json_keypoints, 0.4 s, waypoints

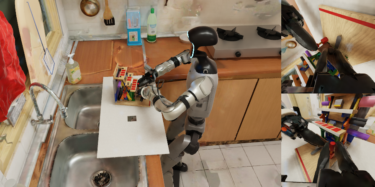R 332 -54 69, 66 73 -17, 74 -67 0, 12. L 320 -1 49, 49 -60 -63, -3 71 -70, 15. Camera 143 1033 919, 12 -76 -64, -99 -16 0
{"right": {"points": [252.4, -141.8, 89.1, 319.5, -43.2, 68.6, 343.6, -64.8, 68.7]}, "left": {"points": [261.7, 71.2, 125.3, 319.5, 11.6, 36.9, 320.6, -13.4, 61.4]}}

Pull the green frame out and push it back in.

{"right": {"points": [252.8, -141.3, 97.6, 324.5, -46.7, 77.0, 339.3, -60.1, 76.9]}, "left": {"points": [262.2, 72.4, 125.0, 319.6, 6.4, 42.2, 320.3, -7.7, 56.4]}}
